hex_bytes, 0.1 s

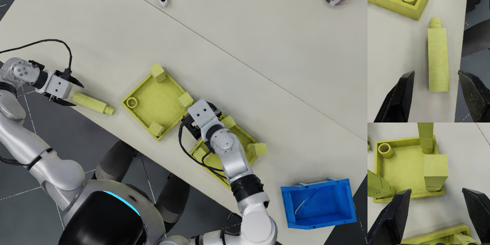R 31 907 76, -43 72 55, 79 1 61, 59. L -308 978 128, 60 76 -26, -39 0 -92, 51. Camera 1043, 0 100 5, 100 0 0

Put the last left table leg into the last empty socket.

8008008008008008004628017FC7FF8008008005F8
